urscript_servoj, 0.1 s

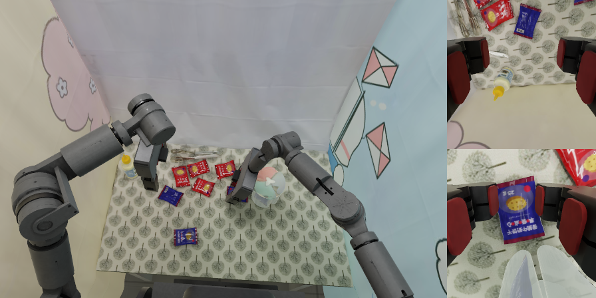R joints -11 107 149 17 -55 63 -47, 516 -6 25, 5 23 -97, 97 -25 -1, 62. L joints -59 96 -143 65 29 94 45, 485 280 267, 7 12 -99, -99 13 -6, 106. Camera 37 11 1261, 49 3 -87, 6 -100 0
servoj([-0.1865, 1.8714, 2.5938, 0.2981, -0.9574, 1.0945, -0.8156]) # right
rq_move(106) # right
servoj([-1.0346, 1.6680, -2.5000, 1.1311, 0.5079, 1.6362, 0.7898]) # left
rq_move(0) # left

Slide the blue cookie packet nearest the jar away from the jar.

servoj([-0.1668, 1.8699, 2.5730, 0.3609, -0.9666, 1.0799, -0.7572]) # right
rq_move(80) # right
